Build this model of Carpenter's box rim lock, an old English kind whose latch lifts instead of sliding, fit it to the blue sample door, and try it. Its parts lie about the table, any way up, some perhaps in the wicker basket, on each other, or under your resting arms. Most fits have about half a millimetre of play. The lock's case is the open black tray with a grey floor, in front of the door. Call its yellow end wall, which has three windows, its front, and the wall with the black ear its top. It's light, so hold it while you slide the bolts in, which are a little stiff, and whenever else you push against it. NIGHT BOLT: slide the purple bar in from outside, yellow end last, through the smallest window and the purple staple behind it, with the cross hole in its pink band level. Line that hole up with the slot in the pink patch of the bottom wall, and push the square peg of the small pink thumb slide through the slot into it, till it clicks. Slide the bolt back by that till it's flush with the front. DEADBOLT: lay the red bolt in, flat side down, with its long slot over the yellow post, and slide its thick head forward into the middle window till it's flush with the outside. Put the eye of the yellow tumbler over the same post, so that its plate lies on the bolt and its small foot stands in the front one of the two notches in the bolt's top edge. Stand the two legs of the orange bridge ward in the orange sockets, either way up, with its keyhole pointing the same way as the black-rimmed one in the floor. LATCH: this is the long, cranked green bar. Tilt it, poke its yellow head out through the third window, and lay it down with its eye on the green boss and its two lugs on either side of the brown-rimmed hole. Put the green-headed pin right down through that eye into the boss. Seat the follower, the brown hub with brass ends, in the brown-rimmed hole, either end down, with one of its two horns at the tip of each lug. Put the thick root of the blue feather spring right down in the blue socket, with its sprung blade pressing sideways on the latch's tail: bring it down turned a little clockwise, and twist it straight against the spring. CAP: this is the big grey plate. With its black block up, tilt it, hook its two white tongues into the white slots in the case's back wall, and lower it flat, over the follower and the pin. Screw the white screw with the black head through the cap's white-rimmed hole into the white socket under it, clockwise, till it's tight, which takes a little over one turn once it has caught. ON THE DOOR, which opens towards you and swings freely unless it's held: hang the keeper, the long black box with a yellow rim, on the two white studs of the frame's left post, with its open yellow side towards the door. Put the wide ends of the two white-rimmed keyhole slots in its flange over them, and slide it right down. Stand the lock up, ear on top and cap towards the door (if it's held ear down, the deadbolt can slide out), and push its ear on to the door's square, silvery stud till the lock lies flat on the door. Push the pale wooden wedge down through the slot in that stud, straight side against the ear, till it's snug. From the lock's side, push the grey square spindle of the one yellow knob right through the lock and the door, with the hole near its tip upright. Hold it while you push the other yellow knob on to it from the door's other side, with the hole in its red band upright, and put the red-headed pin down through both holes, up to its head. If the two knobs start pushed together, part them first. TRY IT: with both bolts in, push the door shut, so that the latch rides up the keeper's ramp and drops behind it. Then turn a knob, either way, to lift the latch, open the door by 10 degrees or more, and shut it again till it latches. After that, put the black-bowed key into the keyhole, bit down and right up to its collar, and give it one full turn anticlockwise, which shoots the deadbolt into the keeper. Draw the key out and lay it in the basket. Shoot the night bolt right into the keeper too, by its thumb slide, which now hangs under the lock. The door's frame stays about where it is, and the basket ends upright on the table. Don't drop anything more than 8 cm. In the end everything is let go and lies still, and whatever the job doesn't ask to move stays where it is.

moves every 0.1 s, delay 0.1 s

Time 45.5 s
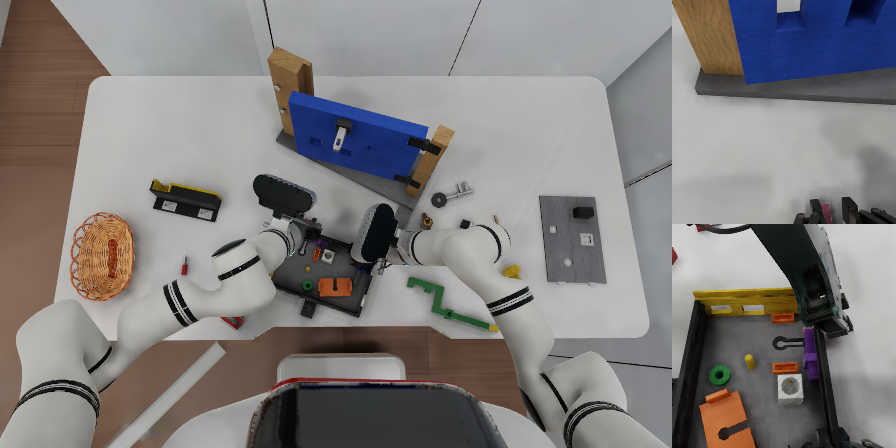C575 R513715293453587517534500594008e573642231 L490708307521587544592498462020e427632244

L486485483497491500521
L484492481495487499522
L480496476492482498513
L477497471491477497500e498504490
L477498469490476497500e498504490
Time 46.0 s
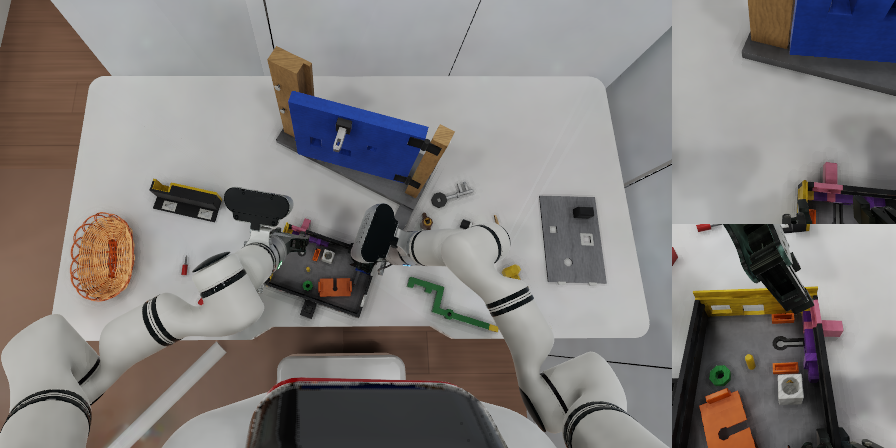C575 R513715293453587517534500594008e573642231 L481702297513591540599492486041e424633240

L476498470490477498500
L477498470491476497500
L478498468490477496500
L477498469490477497500e495502488
L477498469490476497500e495501489
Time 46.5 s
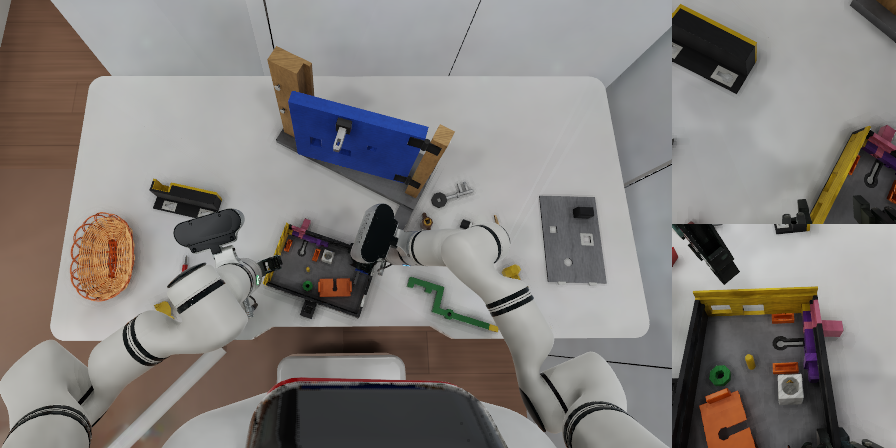C575 R513715293453587517534500594008e573642231 L468701281503597526594489532041e423636233

L476498470490477497500
L476498469490476497500
L477498468490476497500
L478498468490477497500
L482498473492480497500
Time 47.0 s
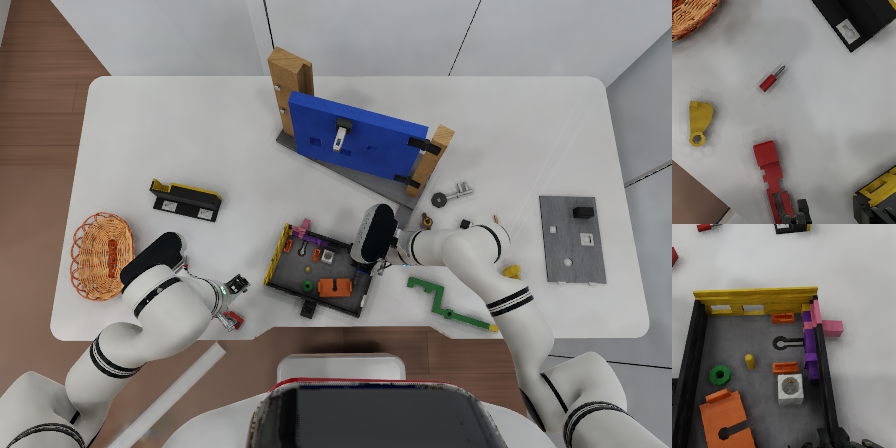C575 R513715293453587517534500594008e573642231 L455699266500600509570494571041e421637226

L485499478493484497500
L492500488496492499500e491496495
L497500495e492496500
hold
hold
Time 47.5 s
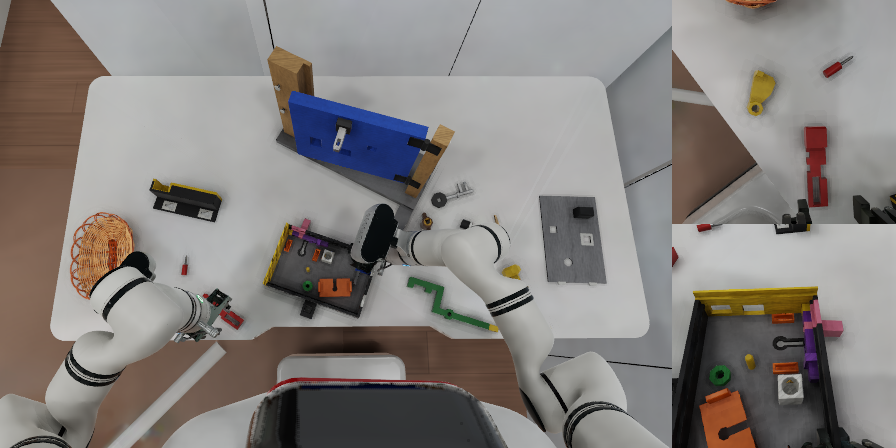C575 R513715293453587517534500594008e573642231 L450699259501600501555499583041e418636222

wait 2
L491510507
L481521514
L477524513500499502500
L481522511
L488520507
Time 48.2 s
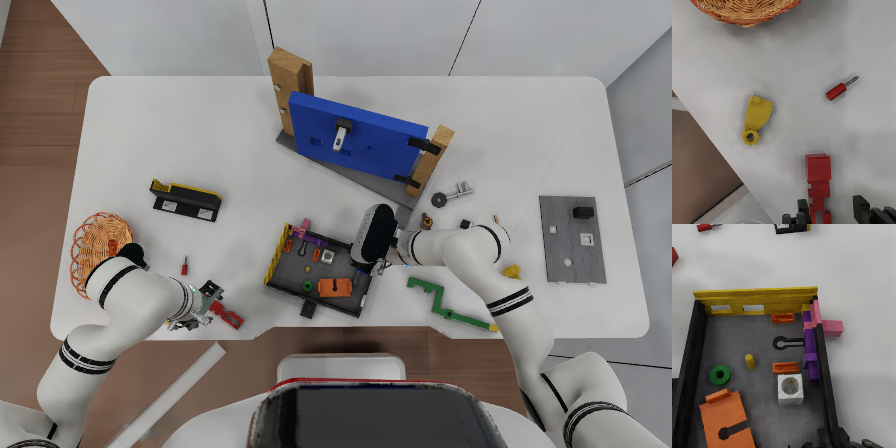C575 R513715293453587517534500594008e573642231 L444707264500600501556499583041e416635220

L492519503
L497518500
L499518499
L500511499500499500460e507504494
L500504499500499500460e505503496
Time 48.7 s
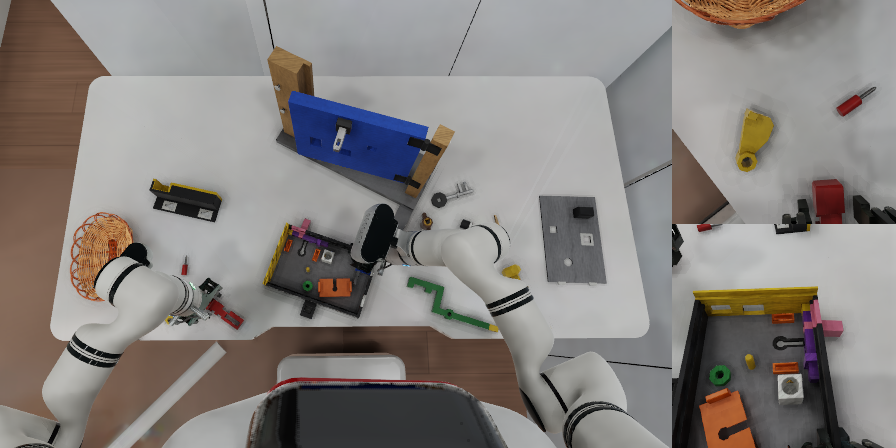C575 R513715293453587517534500594008e573642231 L441716266500600502556499583034e416635219

L500501499500500500473
L500501499500500500478
L500501499500500500478
L500501499500500500478
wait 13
L501489499
L501478499
L505479505500499500490
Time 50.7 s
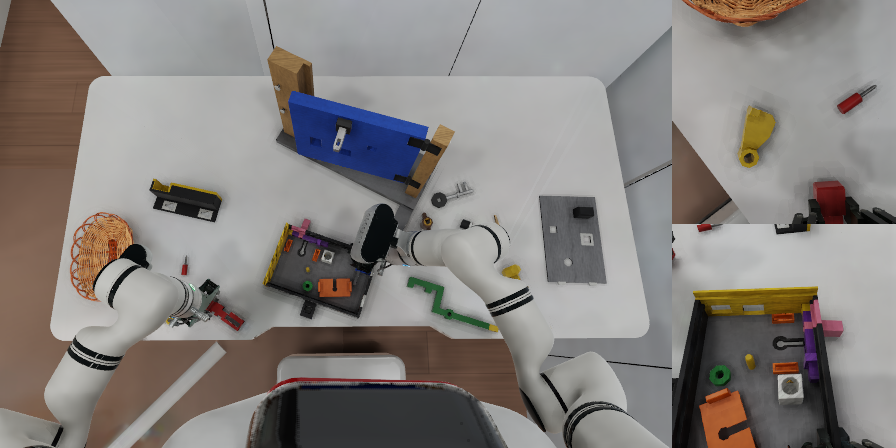C575 R513715293453587516534500594008e573642231 L441713266500600502556499583023e418636219

L510484508500498500490
L524486516500496500490
L534487522500495500490
L545487529500494499490
L550487532500493499490
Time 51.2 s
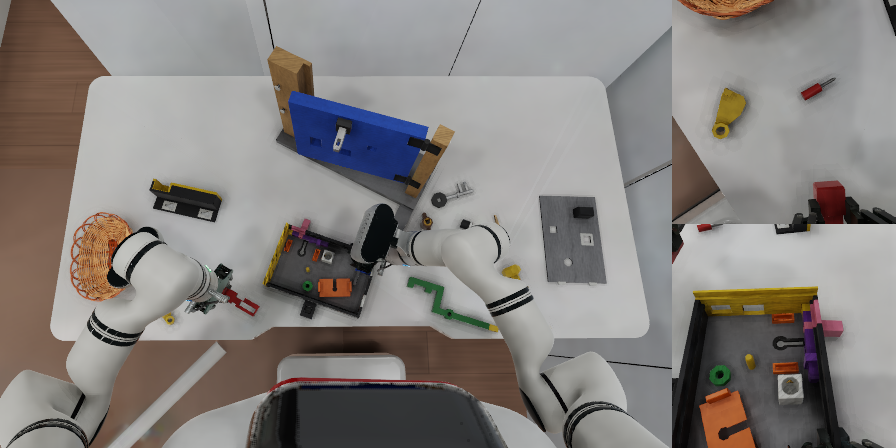C575 R513715293453587516534500594008e573642231 L452705272499600501548500588023e424636230

L553490534500493499490
L553494533500493500490
L544496526500495500490e527486534
L535497521501497499490e517485527
L518502513
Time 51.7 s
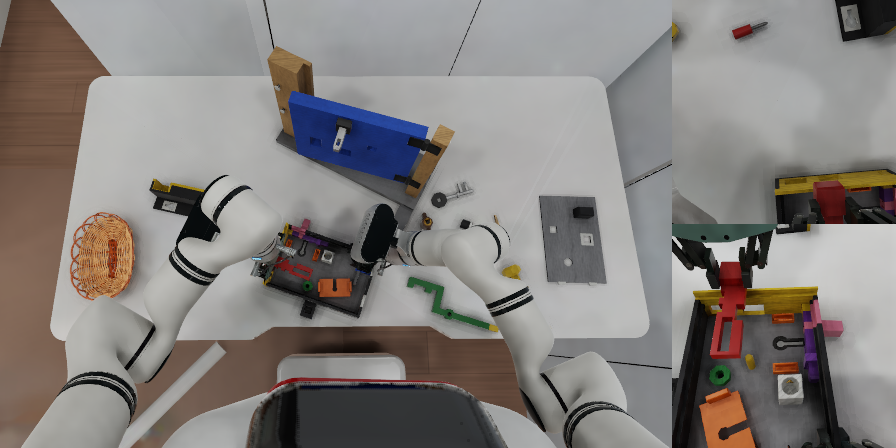C575 R513715293453587516534500594008e573642231 L476702286500600500535500594023e442633248

L511506506500499500490
L505514497
L501519494e491501498
L499513493e490499499
L497503499
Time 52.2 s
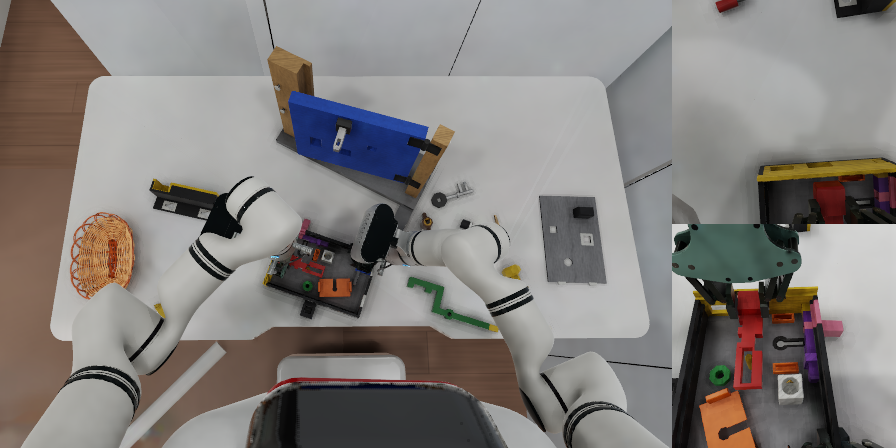C575 R513715293453587516534500594008e573642231 L480708286500600500534500594023e443632251

hold
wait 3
L500500501500499502490
L500504500500497502490
L500507498500496501490e494496504
L499508497500494500490e491495504
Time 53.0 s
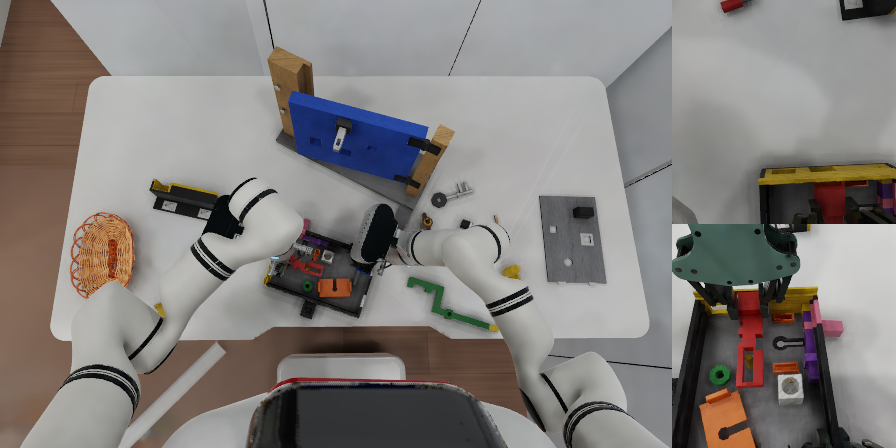C575 R513715293453587516534500594008e573642231 L480709287499600500531500595023e443632251

L498507499500494500490
L498507499500497500490
L499507500
L500506500e496495506
L500506500e496494507
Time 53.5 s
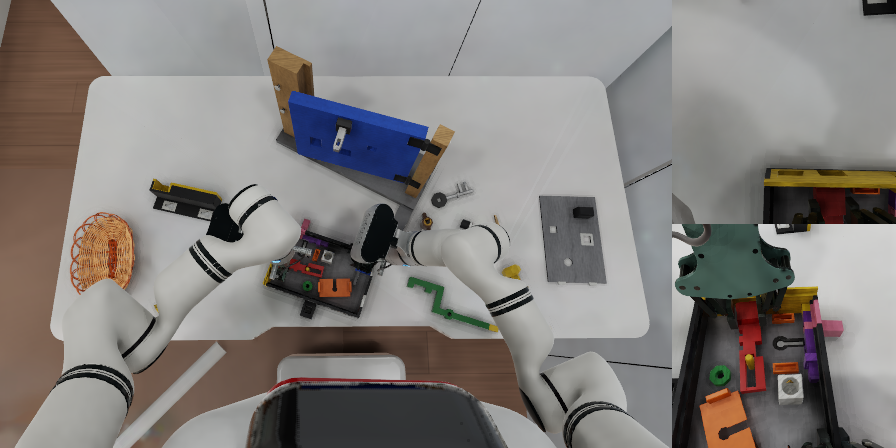C575 R513715293453587516534501594008e573642231 L480713286499600500525500597023e441631252

L499504501
L499505501
L499504500
hold
Le498496505
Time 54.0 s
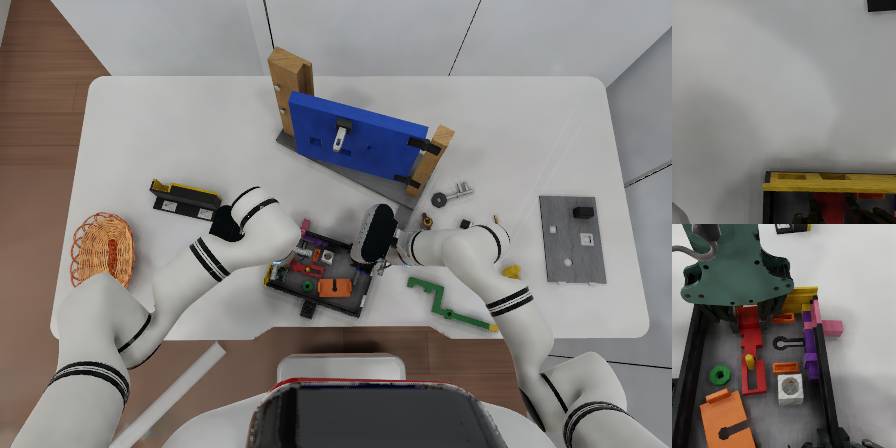C575 R513715293453587516534501594008e573642231 L479715286499600500525500597023e440630253

Le498495505
hold
hold
hold
L501500501500502500490
L501500502499505500490
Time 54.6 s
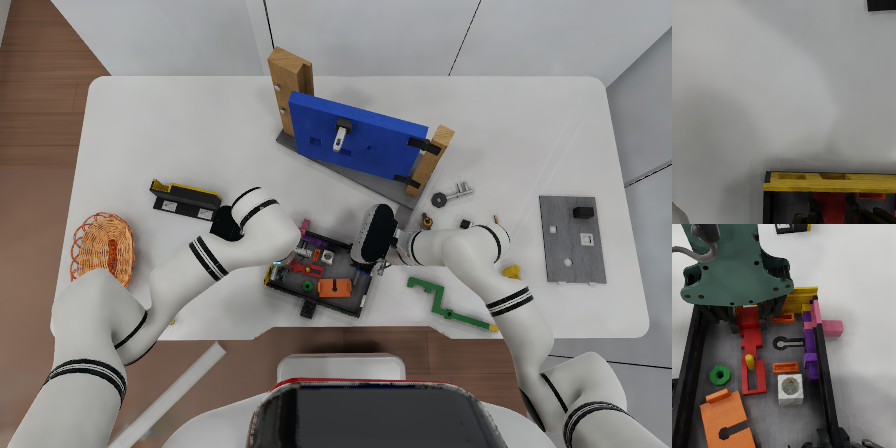C575 R513715293453587516534501594008e573642231 L479715286499600500526500597023e439629254

L501500502499506500490
L501500502499505499490
hold
Le497496504
Le498496504
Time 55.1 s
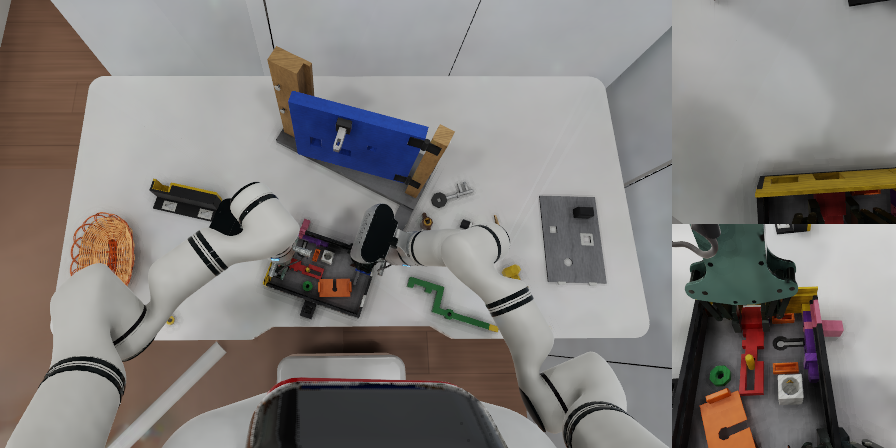C575 R513715293453587516534501594008e573642231 L480715287500600499534501594024e439627255

hold
hold
hold
L498500500
L496500501
L495500501
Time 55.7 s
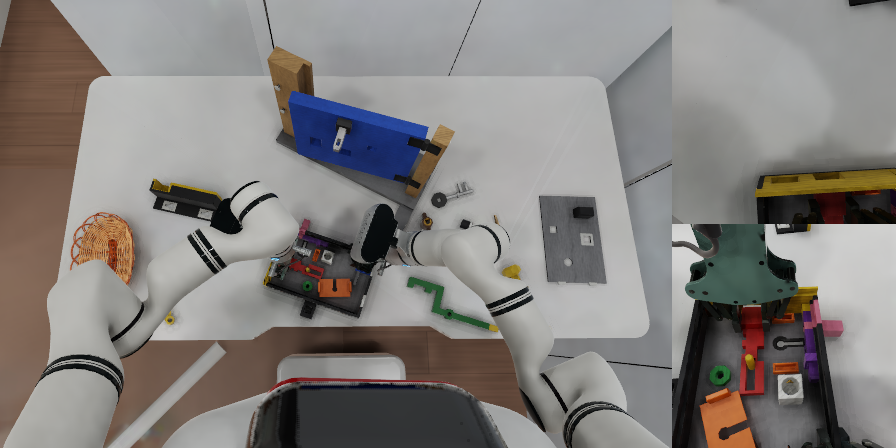C575 R513715293453587516534501594008e573642231 L480715287500600499534501594024e438627256

L494500501
L495500501
L497500501
L497500500
L497500500
L497500501
L497500501
L497500500
L497500500
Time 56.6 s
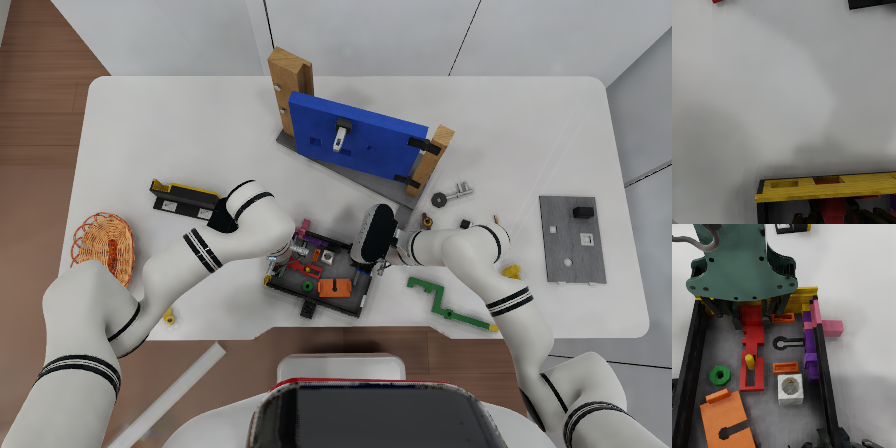C575 R513715293453587516534501594008e573642231 L478715287500600499534501594024e437626256

hold
hold
hold
hold
L502500499
hold
hold
hold
hold
L501499499
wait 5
L500500500500500500514
L500500500500500500507
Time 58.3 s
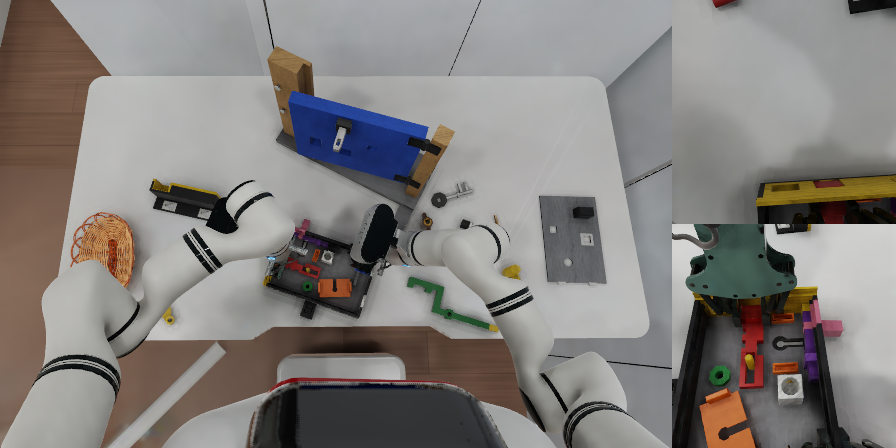C575 R513715293453587516534501594008e573642231 L478715287500600499534501594024e437626256

L500500501500500500505
L500500502
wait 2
L500487502
L499474501
L494476499500502500500
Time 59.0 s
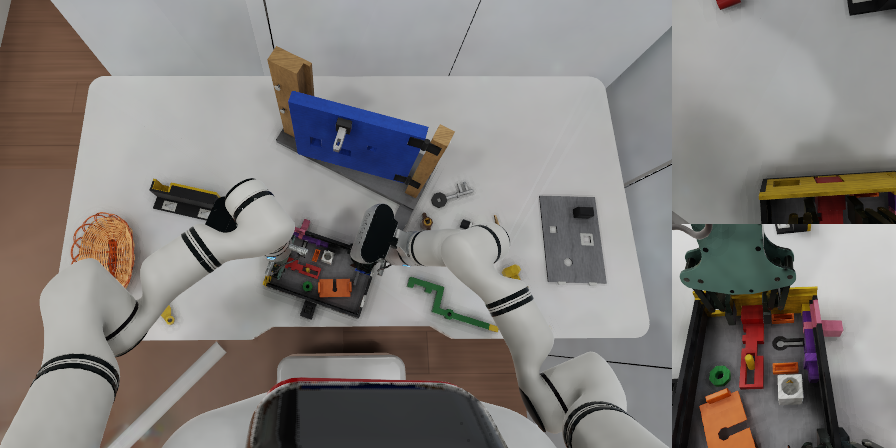C575 R513715293453587516534501594008e573642231 L479711287500600498534501594031e436626256

L489484496499503500500
L478490488496506500500
L468493481494510500500
L454493474491512501500
L446492469490515501500
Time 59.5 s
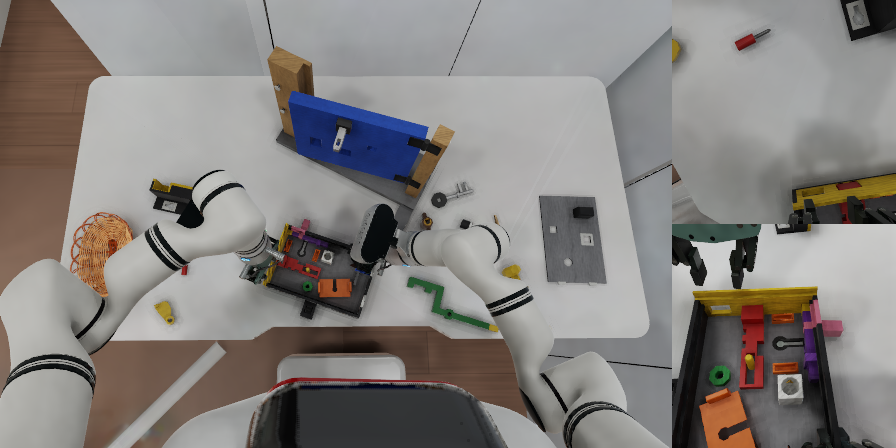C575 R513715293453587516534501594008e573642231 L469704281500600492547507588031e427623256

L442491468490515501500
L442491467490515501500e469494479
L443491467490515501500e472495478
L444492466489514501500
L454493473491511501500
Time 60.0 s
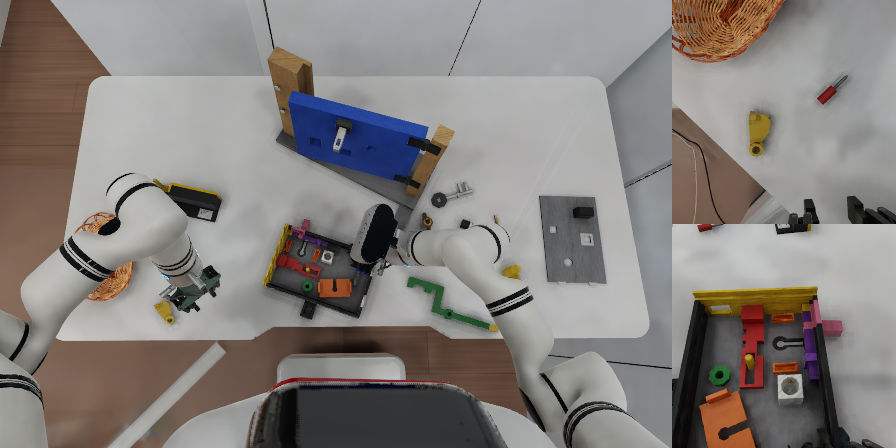C575 R513715293453587516534501594008e573642231 L440699265493597475572522566031e411619248

L464494480494508501500
L481497488497504501500
L493499496
hold
hold
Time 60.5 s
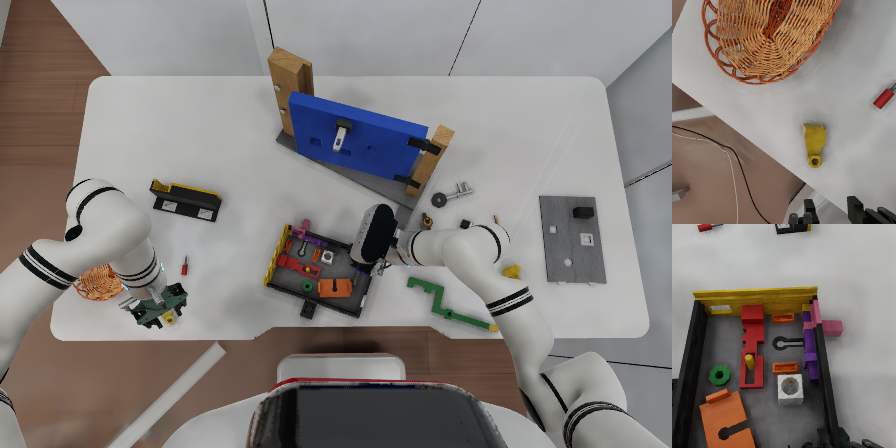C575 R513715293453587516534501594008e573642231 L428698259489594469577528557031e405615244

L494513501
L488527502
L488530500499500500500
L491527500
L495522498
L497518496
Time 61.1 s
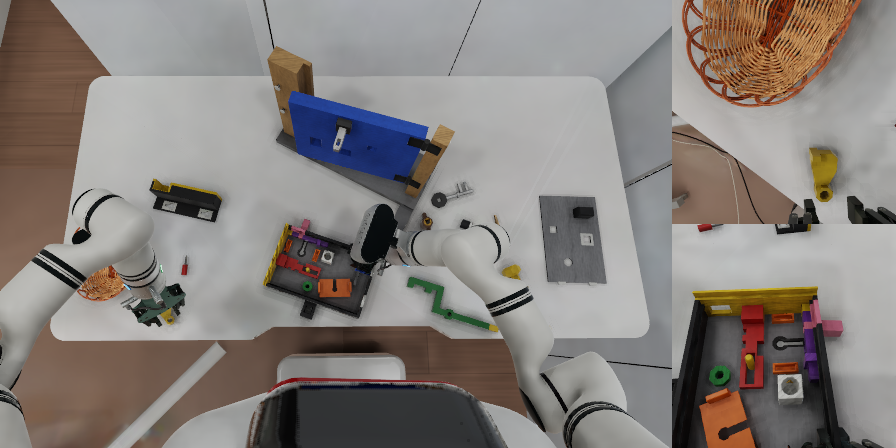C575 R513715293453587516534501594008e573642231 L423710260489594468578528556031e406618243

L498517494
L498516494
L499509496500500500470
L500503498500500500470e502505496
L500501500500500500483e502504497
